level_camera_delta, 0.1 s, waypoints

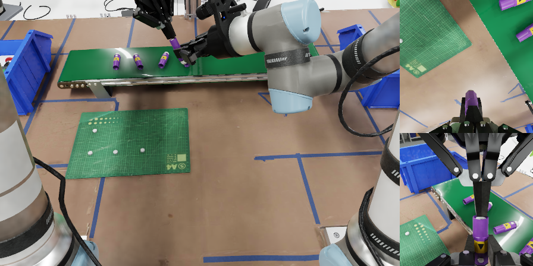R -48 429 624, -73 50 46, 53 0 85, 18. L -73 394 639, 42 87 -27, 53 0 85, 0. Camera 631, 0 76 65, 100 1 0

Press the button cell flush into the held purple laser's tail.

R554500511499497489483 L484481508500500500500
